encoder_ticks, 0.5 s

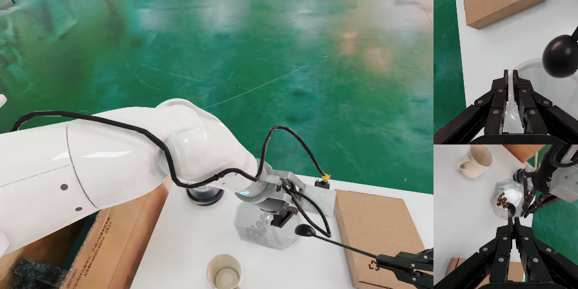R joints 67 -22 -45 78 -52 -69 -41, 392 -141 273, 27 78 -57, 76 19 62, 3. L joints -99 71 84 -72 107 58 -44, 525 -15 146, 31 -37 -88, -93 9 -36, 6. Camera 222 36 729, 60 23 -76, 23 -97 -11
2809,1803,1537,2936,1452,1259,1577,3,922,2858,3002,1223,3262,2705,1545,6

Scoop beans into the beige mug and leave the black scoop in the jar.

2868,1757,1522,2954,1378,1244,1566,0,922,2858,3002,1226,3260,2706,1546,0
